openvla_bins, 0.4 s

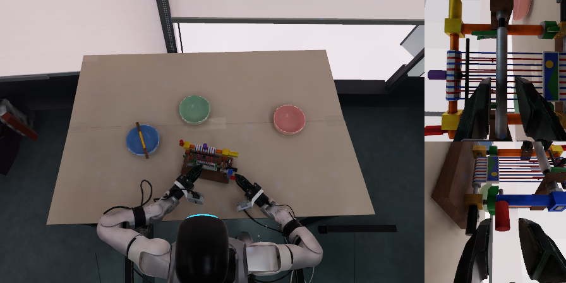R 91 134 1030, -72 -64 27, -1 -39 -92, 26. L -41 94 985, 68 -67 30, 0 41 91, 24. Camera 1077, 0 -39 -92

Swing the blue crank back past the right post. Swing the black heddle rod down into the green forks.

129 129 127 128 128 127 83 128 130 128 127 129 129 77
